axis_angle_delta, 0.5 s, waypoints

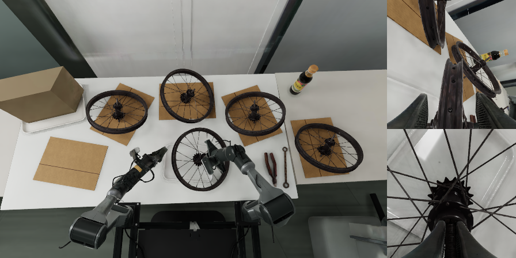R 238 -98 137, 12 43 -89, 84 44 32, 9. L 268 114 181, 69 -65 -31, -6 -47 88, 45. Camera 0 -10 1193, 34 -2 -94, -3 -100 1

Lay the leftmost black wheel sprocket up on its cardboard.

right position: 0.6 0.3 4.4; rotation: 0.30 -0.87 -0.39 2.7; gripper: 0.0
left position: 6.5 1.8 3.6; rotation: 0.12 0.18 0.98 16.8; gripper: 4.4
